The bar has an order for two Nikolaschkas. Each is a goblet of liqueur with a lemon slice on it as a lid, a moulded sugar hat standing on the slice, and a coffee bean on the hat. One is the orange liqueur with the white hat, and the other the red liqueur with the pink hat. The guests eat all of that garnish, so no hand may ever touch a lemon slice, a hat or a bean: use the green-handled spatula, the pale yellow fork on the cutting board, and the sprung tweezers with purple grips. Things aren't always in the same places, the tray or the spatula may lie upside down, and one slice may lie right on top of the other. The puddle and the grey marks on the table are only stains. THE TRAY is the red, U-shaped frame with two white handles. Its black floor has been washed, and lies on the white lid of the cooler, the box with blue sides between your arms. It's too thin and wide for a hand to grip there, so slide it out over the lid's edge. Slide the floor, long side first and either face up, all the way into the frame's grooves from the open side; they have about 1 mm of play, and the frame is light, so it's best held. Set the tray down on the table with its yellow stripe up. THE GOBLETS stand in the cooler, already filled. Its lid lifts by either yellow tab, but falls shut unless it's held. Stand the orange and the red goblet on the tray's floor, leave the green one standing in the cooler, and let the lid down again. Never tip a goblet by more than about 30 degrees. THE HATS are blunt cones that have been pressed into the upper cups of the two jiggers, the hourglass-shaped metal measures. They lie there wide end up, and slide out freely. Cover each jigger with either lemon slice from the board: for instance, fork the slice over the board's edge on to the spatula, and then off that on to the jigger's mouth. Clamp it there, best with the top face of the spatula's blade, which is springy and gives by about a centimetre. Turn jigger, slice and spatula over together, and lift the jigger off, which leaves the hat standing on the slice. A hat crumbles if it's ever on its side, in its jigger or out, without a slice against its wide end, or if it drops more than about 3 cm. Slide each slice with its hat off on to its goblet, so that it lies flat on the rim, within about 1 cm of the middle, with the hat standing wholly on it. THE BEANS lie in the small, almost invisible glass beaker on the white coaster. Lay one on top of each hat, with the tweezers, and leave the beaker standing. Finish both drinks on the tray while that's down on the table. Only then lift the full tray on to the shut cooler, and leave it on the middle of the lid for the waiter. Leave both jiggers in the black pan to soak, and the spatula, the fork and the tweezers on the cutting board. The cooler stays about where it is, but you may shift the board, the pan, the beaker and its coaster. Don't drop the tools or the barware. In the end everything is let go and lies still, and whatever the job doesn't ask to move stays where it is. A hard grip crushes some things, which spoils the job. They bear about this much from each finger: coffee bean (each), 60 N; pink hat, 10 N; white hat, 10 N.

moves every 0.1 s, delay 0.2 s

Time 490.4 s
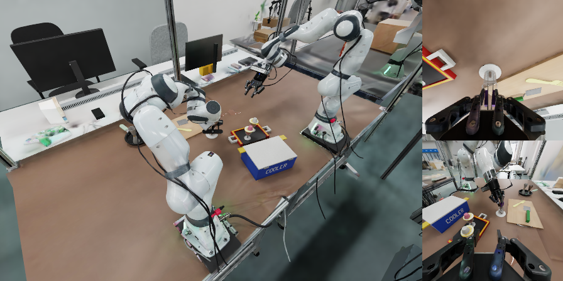C544 R563687552446557438424500566045e672572535 L502718511499582557400499499026e445597402

L503505499
L503504499
L503504499
L503504499
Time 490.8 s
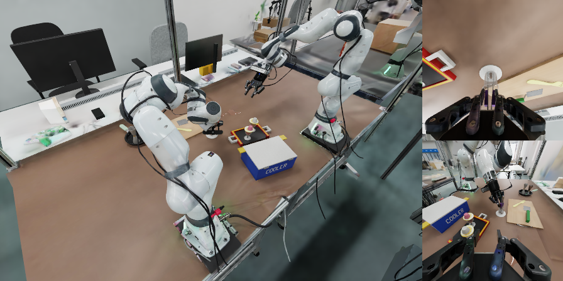C544 R563687552446557438424500566045e672572535 L502719511499582557400500499026e445598403

L503504499
L503504499
L502503498
L502503497
L502503497
L502503497
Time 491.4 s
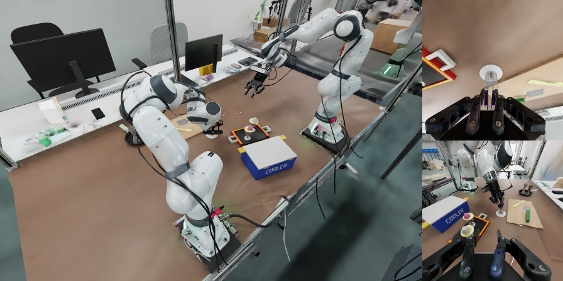C544 R563687552446557438424500566045e672572535 L503720512500582557400501499026e444599403

L502502497
L502502497
L502502497499500500495
L502502497499500500495
L502502497499500500495
L501501497
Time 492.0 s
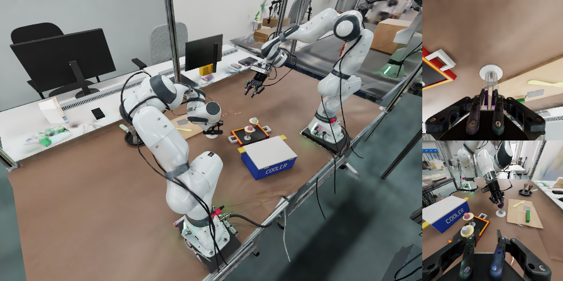C544 R563687552446557438424500566045e672572535 L503720512500583556400501499022e444599403

L501501497
L501501497
L501501497
L501501497
L501501497
L501501497
L501501497
L500501497
L500501497
